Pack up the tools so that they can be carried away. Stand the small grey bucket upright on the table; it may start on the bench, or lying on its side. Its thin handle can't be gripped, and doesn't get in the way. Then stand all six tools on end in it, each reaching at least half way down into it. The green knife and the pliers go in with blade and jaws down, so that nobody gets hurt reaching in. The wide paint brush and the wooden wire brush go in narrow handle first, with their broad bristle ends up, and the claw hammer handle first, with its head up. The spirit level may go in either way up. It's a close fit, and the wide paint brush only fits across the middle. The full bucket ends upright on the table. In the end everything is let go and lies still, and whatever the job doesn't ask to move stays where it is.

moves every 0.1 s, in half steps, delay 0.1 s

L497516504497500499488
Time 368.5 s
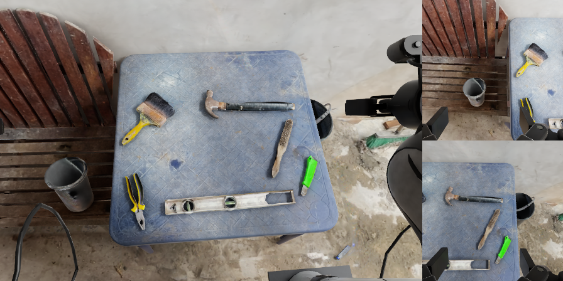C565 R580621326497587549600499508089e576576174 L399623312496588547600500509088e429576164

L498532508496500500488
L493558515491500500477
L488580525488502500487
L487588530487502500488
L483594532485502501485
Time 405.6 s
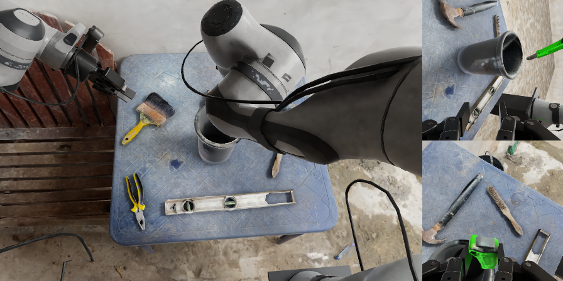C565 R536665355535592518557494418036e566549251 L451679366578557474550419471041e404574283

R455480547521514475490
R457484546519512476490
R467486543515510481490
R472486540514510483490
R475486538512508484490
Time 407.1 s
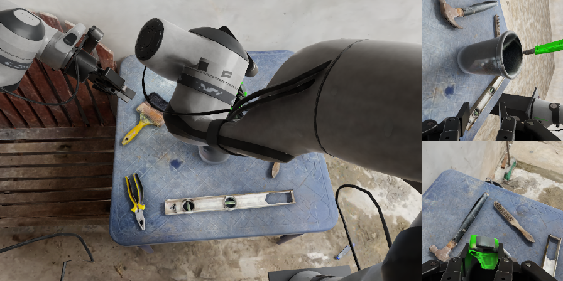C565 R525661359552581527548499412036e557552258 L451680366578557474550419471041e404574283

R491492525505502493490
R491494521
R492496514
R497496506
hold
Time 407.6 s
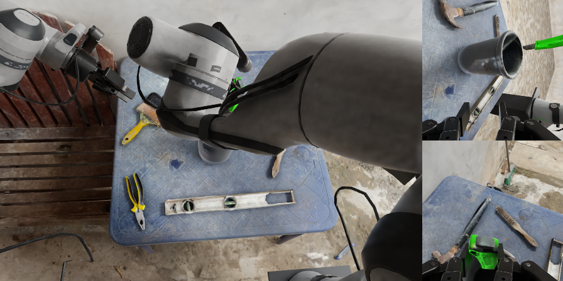C565 R523661363555578528547499412036e555554260 L451680366578557474550419471041e404574283

R504496498
R505498497
R504498495
R503498496
R503498496
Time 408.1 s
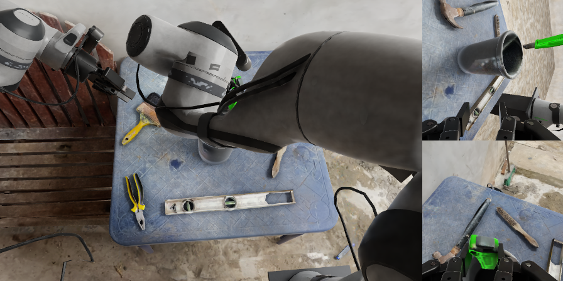C565 R523661363555578528547499412036e555554261 L451680366578557474551419471041e404574283

R502498495
R503498496
R503498496
R503498496
R502504495 L499508494496498505513
R502512495 L498518488491498509513
R502530495 L496542472483496519523
R500546496 L494560460476494527514
R497566499 L494574451471492534527
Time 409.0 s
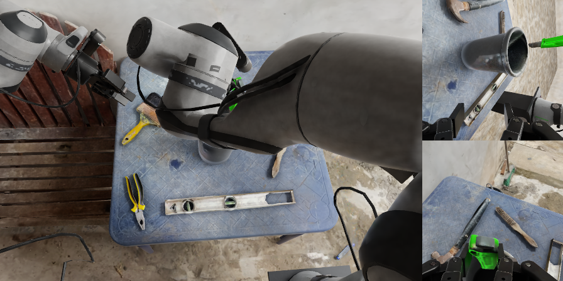C565 R524662362556578528547499412036e554554261 L450683363575560472555420476058e405574283

R493584504 L491580446468492538518
R492576507 L493560458475494530510
R491586509 L491560459474492528500
R491594509 L489566458473492531500
R490582510 L489558467478492526500
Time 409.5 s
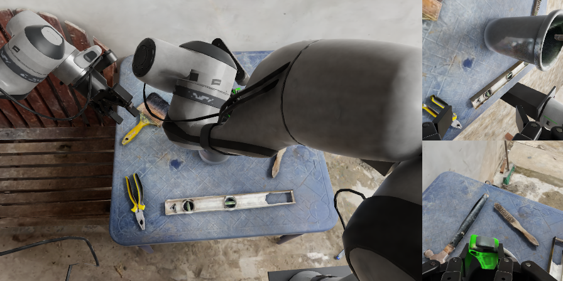C565 R524672361556578528547498412036e552556264 L449695354563569463572431492081e409575284

R490592508 L492566464476494527500
R490598508 L492572461472492529500
R490586508 L492562465477494524500
R490594508 L493568463476494527500
R490600508 L492572461472494529500
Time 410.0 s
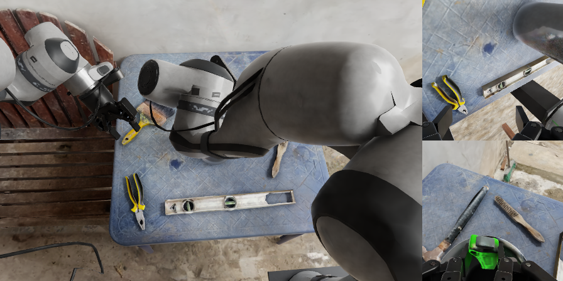C565 R524686361556578528547498412036e548560270 L447706347552572455583444506080e413577287

R489586508 L492562468478494526500
R490594508 L492568465474494528500
R489600508 L491574462472492531500
R487586509 L491562471477494524500
R486582512 L492570468474494528500
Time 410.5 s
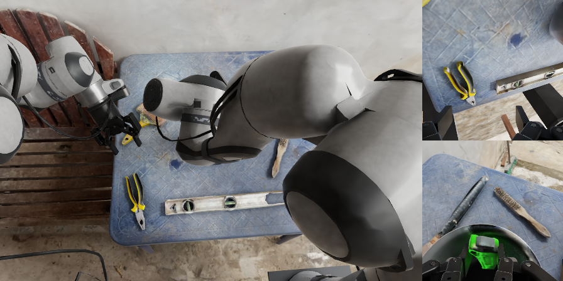C565 R525700360556578528547498412036e544564276 L445717338541573445591462518080e416582291

R485574515 L490574469472494529500
R484560516 L491562475477496524500
R485544515 L494560476476496522500
R485530515 L495554478477496520500
R487522514 L493548479477496520500
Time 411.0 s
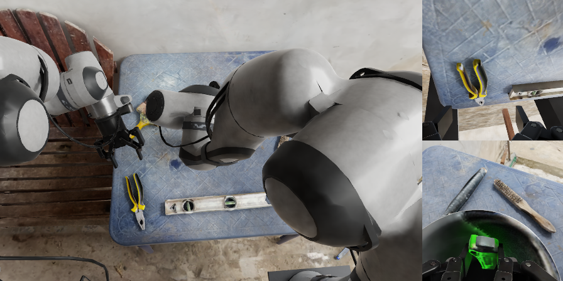C565 R524708360556578528547498412036e541569280 L444728331532571437595481526080e420588295

R487518514 L492542481479498516500
R489518513 L493530488483500511500
R490518510 L495524491487500509500
R493514508 L496520493488500507500
R496510505 L496518493488500507500
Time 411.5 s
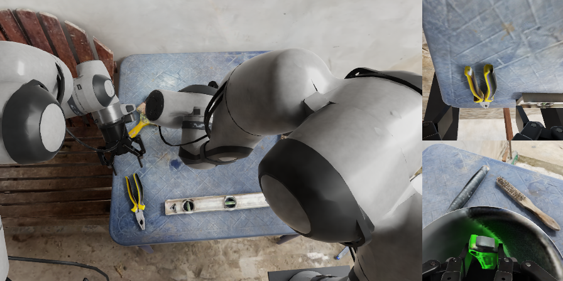C565 R523710361555578529547499412036e540570281 L443734328527568432595493530080e423594299

R499504503 L498520492488500507500
L498520492488500507500
L498522492488502507500
L498518492489502504500
L498512496492502502500
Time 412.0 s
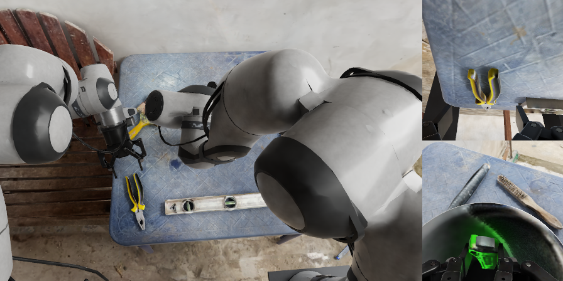C565 R523711362555578529547499412036e539571282 L443737326524566429595499531080e424597300

L497508499494502501500
L498502501495502498500
L498502501495502498500
L498500501495502498500
hold
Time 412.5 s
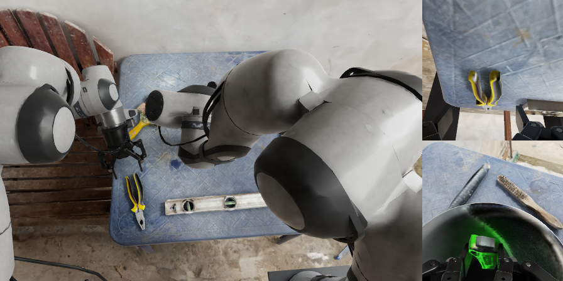C565 R523711362555578529547499412036e539571282 L442738326524565428595500532080e424599301

L500504500
L502504499
hold
hold
hold
